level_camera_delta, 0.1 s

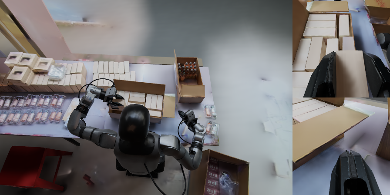R 224 968 402, -56 27 78, 81 0 58, 0. L -126 854 415, 88 47 -11, -12 -1 -99, 33. Camera 1058, 1 89 46, 100 -1 0

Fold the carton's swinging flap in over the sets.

R496522494502496502500 L502501502501501504467
